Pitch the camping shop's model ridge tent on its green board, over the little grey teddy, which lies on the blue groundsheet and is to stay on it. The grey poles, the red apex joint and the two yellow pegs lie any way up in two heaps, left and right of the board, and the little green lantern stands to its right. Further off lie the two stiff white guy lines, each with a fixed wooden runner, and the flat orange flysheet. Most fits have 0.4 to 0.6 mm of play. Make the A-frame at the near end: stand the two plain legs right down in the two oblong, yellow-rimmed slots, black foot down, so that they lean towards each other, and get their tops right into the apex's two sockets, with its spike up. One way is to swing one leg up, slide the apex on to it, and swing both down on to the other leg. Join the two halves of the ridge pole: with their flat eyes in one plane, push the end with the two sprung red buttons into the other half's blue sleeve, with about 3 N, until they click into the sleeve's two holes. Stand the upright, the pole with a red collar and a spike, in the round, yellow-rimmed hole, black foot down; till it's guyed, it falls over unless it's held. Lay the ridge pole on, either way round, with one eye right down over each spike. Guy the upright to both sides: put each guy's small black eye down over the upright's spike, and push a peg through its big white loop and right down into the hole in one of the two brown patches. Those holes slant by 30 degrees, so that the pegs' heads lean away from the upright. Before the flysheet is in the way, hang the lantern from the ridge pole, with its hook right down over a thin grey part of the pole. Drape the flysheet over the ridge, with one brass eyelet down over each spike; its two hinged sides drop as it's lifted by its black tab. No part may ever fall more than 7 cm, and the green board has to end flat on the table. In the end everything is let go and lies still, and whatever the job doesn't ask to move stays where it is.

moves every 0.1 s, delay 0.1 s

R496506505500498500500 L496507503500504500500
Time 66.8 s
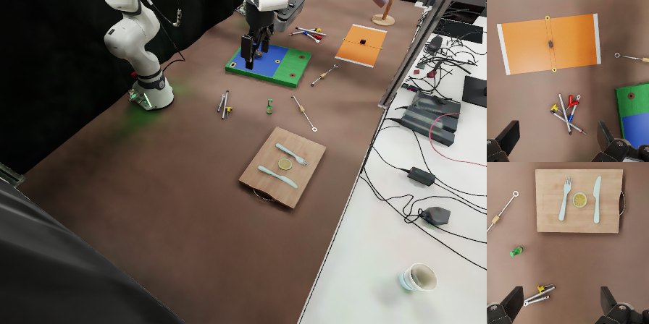C556 R507608414497600503449501414087e409545478 L641598621498600496443495418087e551549697

R492511510500495500500 L492514506500507500500
R481524523499490499500 L482533515500515499500
R474532531499486499500 L475546521500523499500
R468540538499484498500 L470556525500525498500
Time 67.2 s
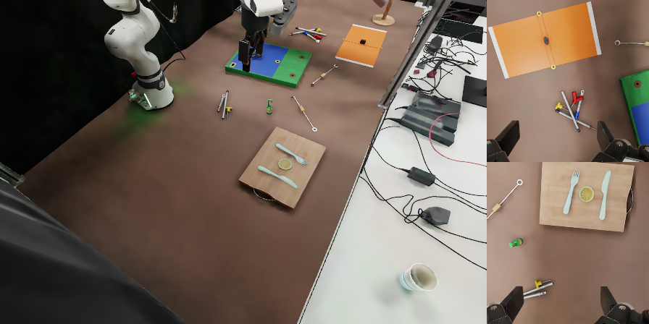C556 R502615420496600503459501409087e403544481 L636607625497600497429496429087e545547700

R469541537499484498500 L472554523499525498500
R468542537499484498500 L470555524499526498500
R468542538499483498500 L469557525499527499500
R468541538499483498500 L470556525499526499500
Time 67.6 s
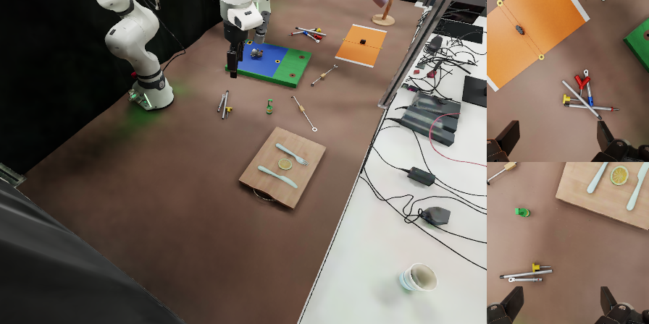C556 R489632437497600502483501401087e386542489 L623630635498600499407497462087e532543708

R468541537499483499500 L472553523499525499500
R469541537499484499500 L473551523500525498500
R469541537500484498500 L472552523500526498500
R469541538500483498500 L472552523500525498500
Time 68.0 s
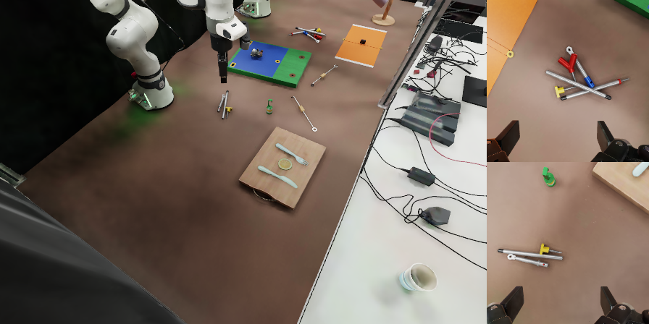C556 R475650453497600501508501400087e371544494 L611653645498600500400498501087e525543713

R469540538499483498500 L473551523499525499500
R471538536499484498500 L482536517499517499500
R473537534499485498500 L489521510499510499500
R480526523500490499500 L497504502500505499500
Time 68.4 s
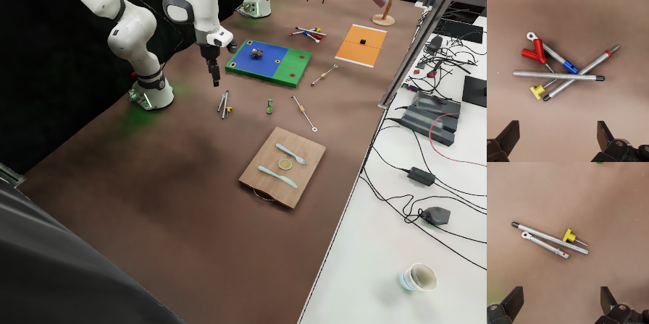C556 R463666468499600500532500405087e359547495 L602672653499600500405499530087e522543716

R488517515500494499500
R497505505
R499501503
hold
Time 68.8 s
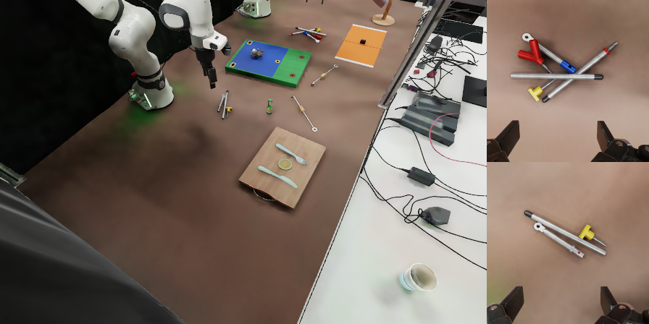C556 R458672474500600500540500408087e355549495 L601672653500600500406500533087e522543716

hold
hold
hold
R502503504500494500460 L501502499501505502460
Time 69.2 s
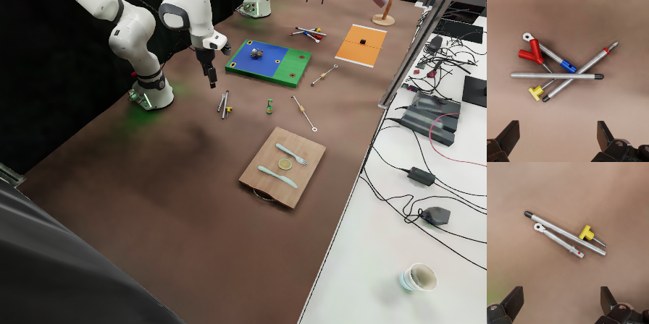C556 R458672474500600500540500408087e355549495 L601672653500600500406500533087e523543716

R504506508500488500460 L502503498501510503460
R512517520500476500460 L507509493503521508460
R518525529500466500460 L510514488504531511460
R523536540500461500471 L514519483503534513460
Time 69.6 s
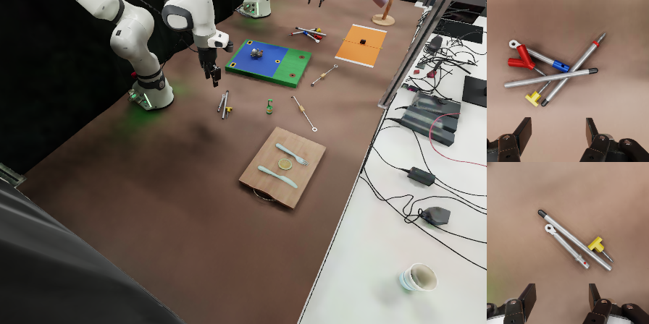C556 R461676480500600500564500423058e361547492 L602674652493600504417492555060e528543712

R526539542500459500481 L516521482501534514466
R525543539501461500492 L515524482499537517475
R523543534501463500500 L517526480498539518485
R515533520500474499500 L516527479497536519494
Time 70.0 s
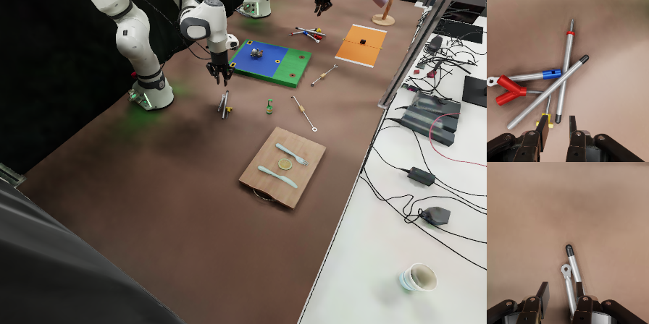C556 R470693497500600500596500473033e389542489 L608684646477596514462478590024e547548698

R509523512500484499500 L513526482496534518500
R504508503500493500500 L510525485494532519500
R502502500 L508525488494530518500
L505519492495521514500
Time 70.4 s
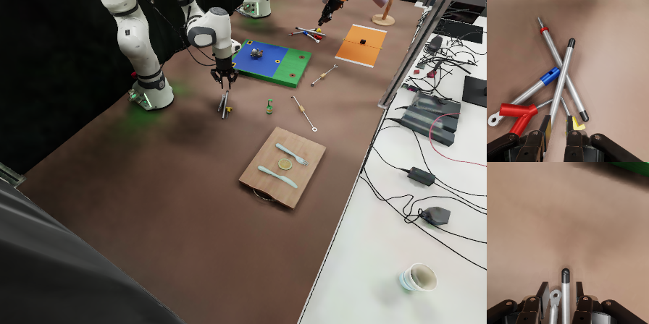C556 R473701502500600500600500493034e404543492 L612695640462589524517481597021e564559685

L503512494497512508500
L500503498498505504500
Le506502505
Le506501505
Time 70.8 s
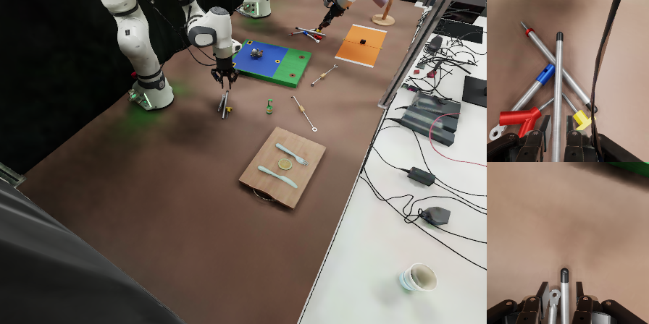C556 R473701502500600500600500493034e404543492 L613699638457586527534487593021e570565681

hold
L499501498
L499501497
hold
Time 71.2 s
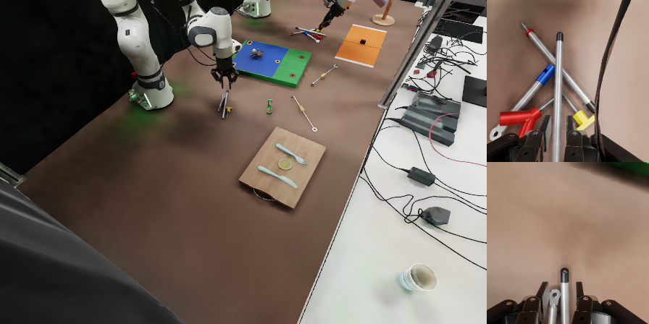C556 R473701502500600500600500493034e404543492 L613699638457586527534487593021e572565682

hold
hold
hold
hold
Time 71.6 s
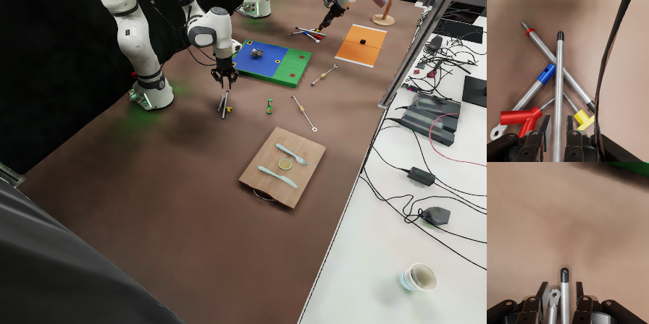C556 R473701502500600500600500493034e404543492 L613700638456586527534488593021e572566682

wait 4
R501503500 L499503501
R501506500 L497505501
R501509501 L497508502
R502509501 L497508501
R502508501 L498508501e508502508
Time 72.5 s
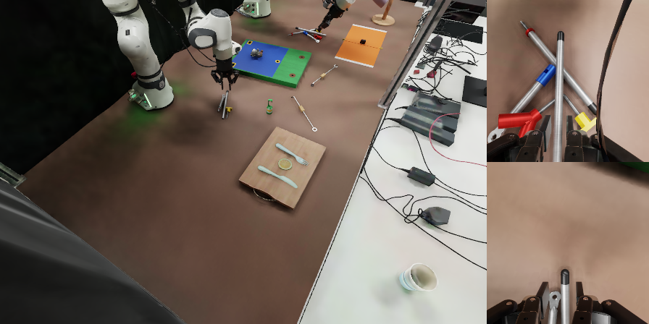C556 R473703502500600499600500493034e407544492 L612701638456586527534488593021e573566682

R502508500 L498507501e509502510
R502508501 L499508503
R502508501 L498508503
R502506501 L497506500
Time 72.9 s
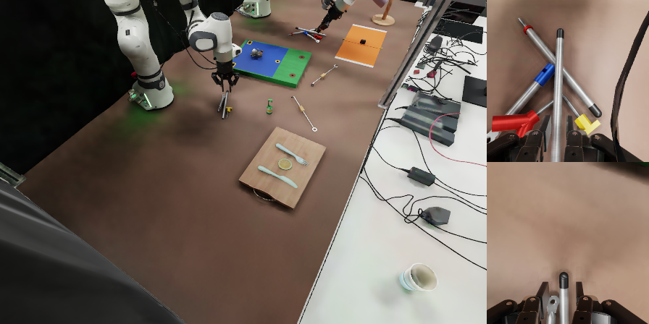C556 R473706502500600499600500493034e411545493 L611704639456586527533488594021e575567685

R501507501 L499506500
R501507501 L501507501e509504507
R501508501 L501509501e511506508
R502508501 L502509501
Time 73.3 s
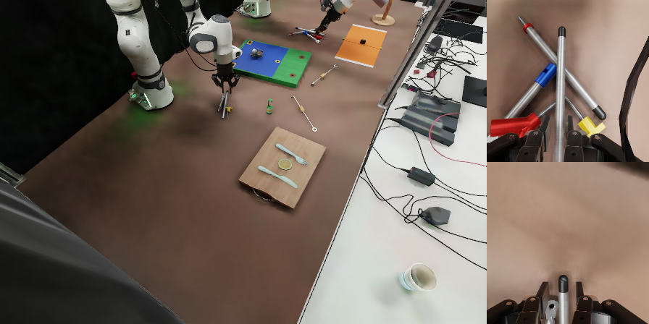C556 R473708502500600499600500493034e414546494 L611706639456586527534488593021e576568685

R502507501 L502507501
R501505501501500499466 L500504499500501499479
R501502501501500499466 L501502500500501499479
R500502500500500500469 L501501501501501499483e505502506
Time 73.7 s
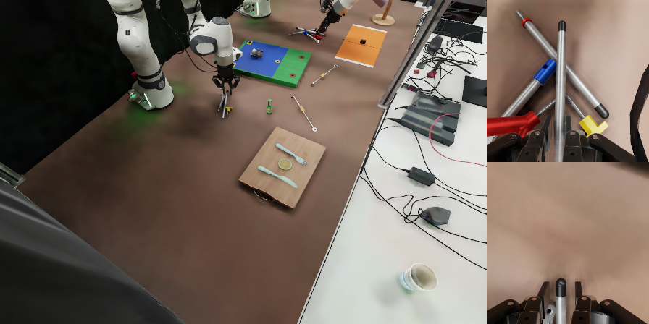C556 R474710502500600500600500493031e416547495 L611709639456586527534488593017e578569686

R498502500500500501480 L501501501501500499488e505502506
R498503500500501501488 L501501501500500500488
R498503500500501501488 L501501501500500500488
R498503500500500501488
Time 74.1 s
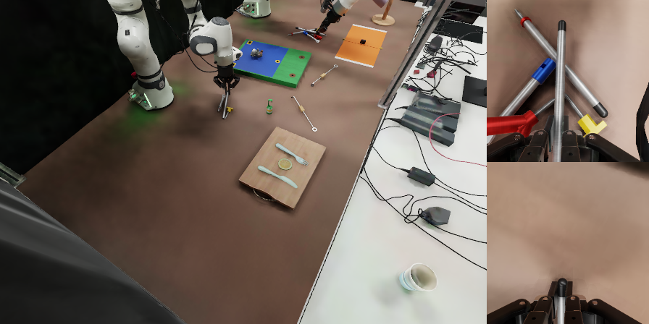C556 R474710502501600500600499493012e416547495 L611709639456586527534488593012e580570688

R498503500
R500500500 L500500500
hold
hold
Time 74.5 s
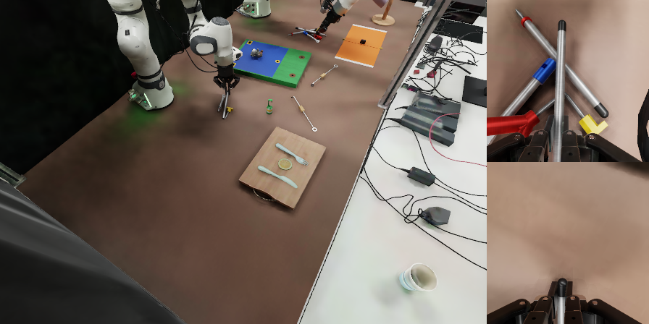C556 R474710502501600500600499493012e416547495 L611709639457586527534487593012e579570687

hold
hold
hold
R500496500
R500493500
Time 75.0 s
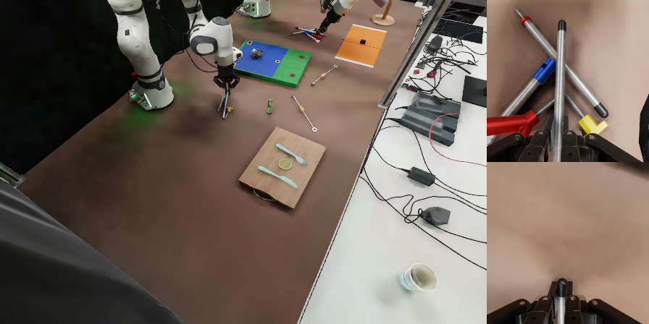C556 R474710502500600500600500493012e416546494 L611709639457586527534487593012e580570688

R503482500500505499490
R505474500500511499490
R514473501500523499490
R522477503500533500490
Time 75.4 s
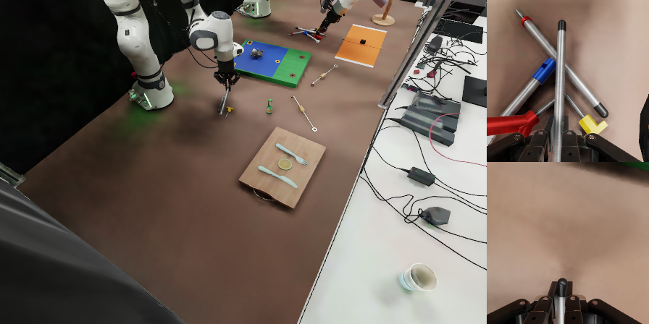C556 R476703502501600501598499479012e410544493 L611709639457586527534487593012e580570688

R533488503500538501490
R538495504500541501490
R539502504500540500490
R537505505500537500490
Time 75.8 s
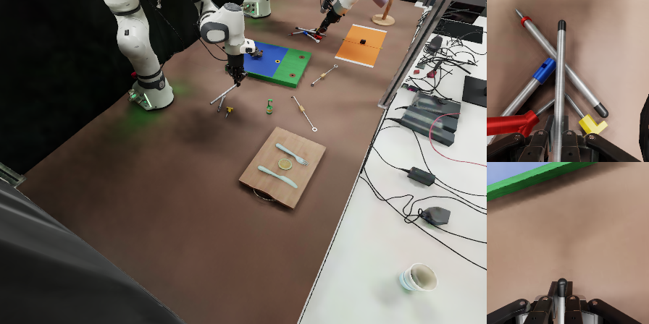C556 R489698503501600500570500429012e411545493 L611709639457586527534487593012e580570688

R536508504500539500490
R538510504500541500490
R531516504500536500490
R524519503500531500490
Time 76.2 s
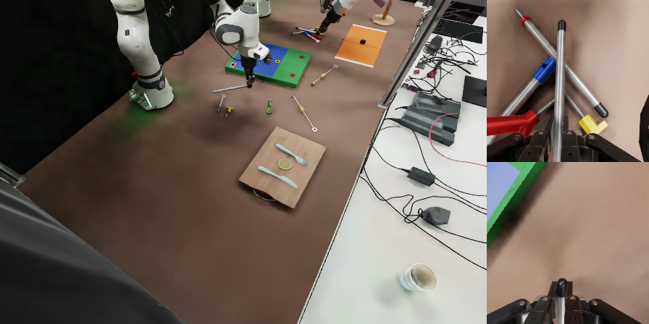C556 R503702504501600500518500402012e424550496 L611709639457586527534487593012e580570688

R513517502500519500490
R508514501499509500490
R503509501500504500490
R503505500
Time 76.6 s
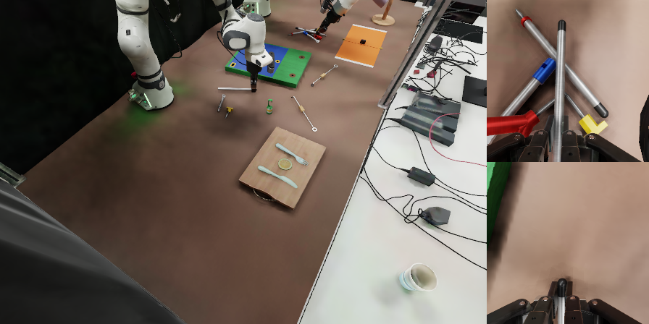C556 R508708505500600500494500400012e432555499 L611709639457586527534487593012e580570688

R502502500
hold
R502499501
R502499501
R502499500
hold
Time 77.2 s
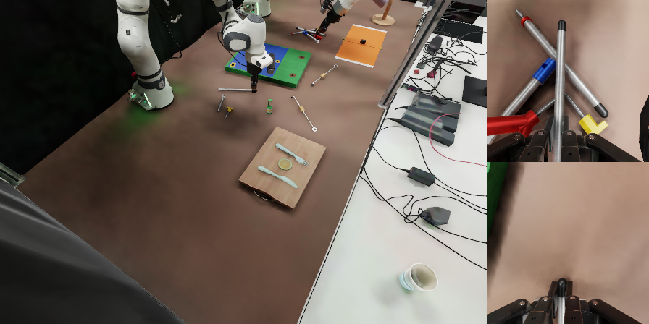C556 R508710505500600500493500400012e433556499 L611709639457586527534487593012e580570688

hold
R500500500500499499516
R500499500500499500516
R499500500500500500516
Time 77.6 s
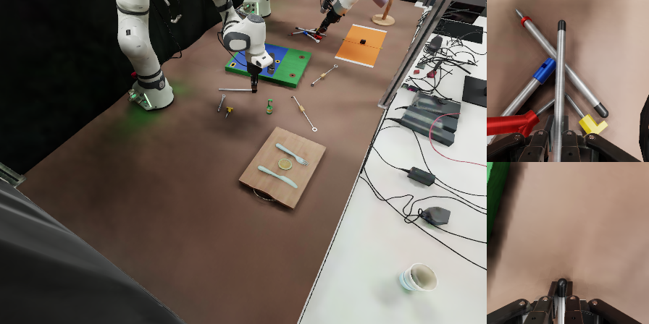C556 R508710505501600500493500400016e433555499 L611709639457586527534487593012e580570688

R500499500500500500507
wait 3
R500497500
R500494500
R496485500
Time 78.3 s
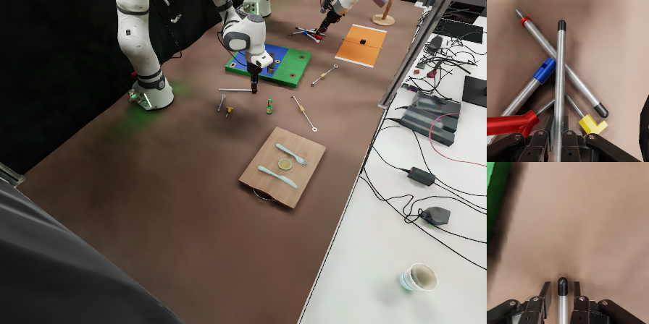C556 R508709505501600500493500400028e432555499 L611709639457586527534487593012e580570688

R493478500
R478476501499500500506
R465479502499501501506
R454492503500501501505
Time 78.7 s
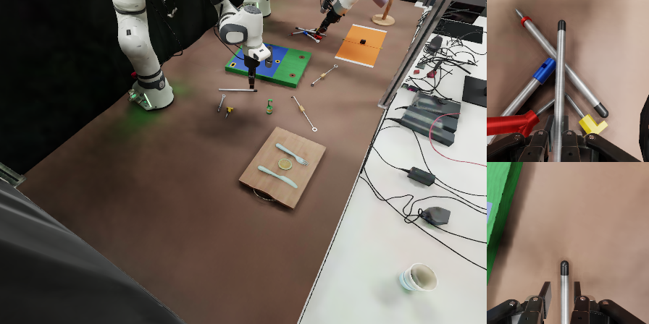C556 R503701505501600500493500400031e424550497 L611709639457586527534487593012e580570688

R454500502
R470506501
R485506502
R498503501
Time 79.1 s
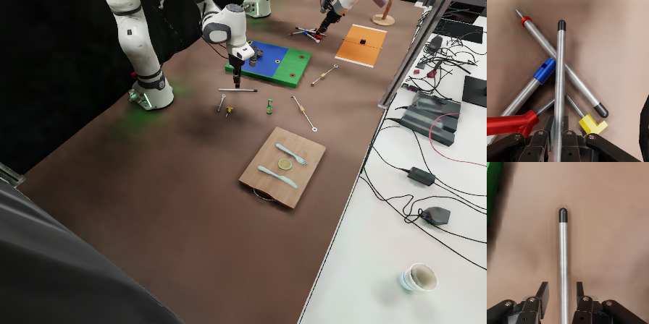C556 R487700506500600500493500400034e414546495 L611709639457586527534487593012e580570688

hold
hold
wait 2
R501503500
R501506500
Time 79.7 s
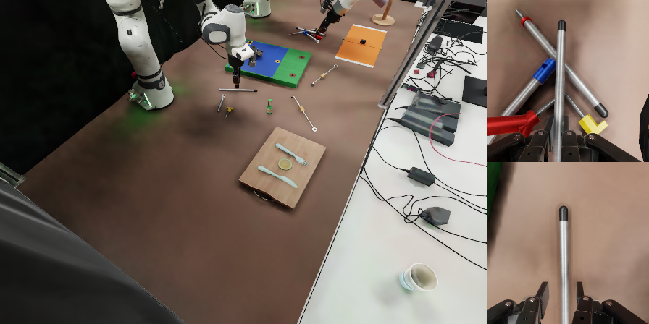C556 R487701506500600500493500400034e414546495 L611709639457586527534487593012e580570688

R502508500
R502508500
R502507500
R501507500
